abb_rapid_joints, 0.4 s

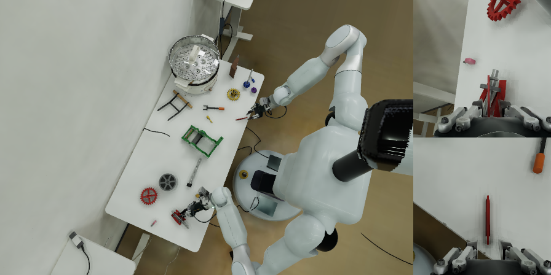R joints 34 11 -124 115 71 -7 12, 313 -301 17, 41 28 -87, 55 -84 -1, 31. L joints 37 -42 38 -96 -70 36 -81, 474 406 37, 57 62 -53, 3 -67 -74, 23. Camera 390 213 1336, 9 -21 -97, -93 -37 0
T_ROB_R: MoveAbsJ [33.6,10.5,-124.4,114.9,71.0,-7.1,11.8], vmax, fine, tool0;
T_ROB_R: g_MoveTo 31.0;
T_ROB_L: MoveAbsJ [37.1,-41.8,37.9,-95.7,-70.3,35.9,-80.8], vmax, fine, tool0;
T_ROB_L: g_MoveTo 22.8;

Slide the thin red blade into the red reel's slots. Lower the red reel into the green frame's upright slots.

T_ROB_R: MoveAbsJ [32.6,11.9,-124.2,114.4,71.5,-6.3,12.3], vmax, fine, tool0;
T_ROB_R: g_MoveTo 30.3;
T_ROB_L: MoveAbsJ [35.9,-41.3,39.5,-95.1,-70.8,34.8,-80.3], vmax, fine, tool0;
T_ROB_L: g_MoveTo 22.9;
